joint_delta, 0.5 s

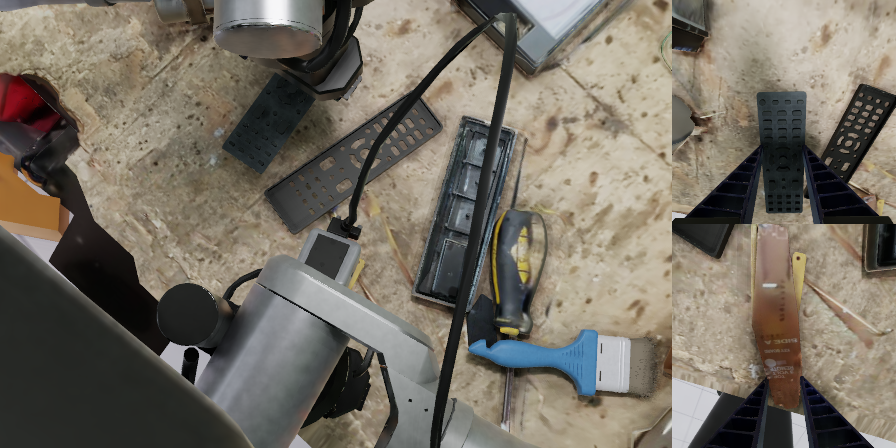R joints -50 -29 80 -119 -39 92 -8, 173 -37 19, 10 3 -99, 30 -95 0, 33. L joints -46 32 -42 -93 43 95 34, 374 126 46, 11 1 -99, 7 -100 0, 41. Camera 168 -79 867, 14 11 -98, 62 -78 0

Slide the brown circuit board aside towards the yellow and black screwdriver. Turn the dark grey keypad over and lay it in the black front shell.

R502497510505506489500487 L473527474484534492473495
